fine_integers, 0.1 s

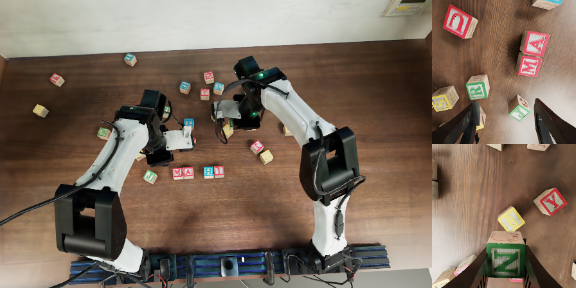R 402 -39 98, 1 29 -96, 100 8 3, 29. L 305 175 103, 1 -8 -100, -98 -22 1, 54. Camera 22 31 908, 36 -1 -93, -4 -100 -1
40239,-3929,9760,-19829,-21577,-3300,2904,30477,17484,10315,24045,-19275,897,5447

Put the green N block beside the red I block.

36287,-3963,11066,-20121,-21409,-3615,1394,32605,20995,11148,25044,-18706,969,5756
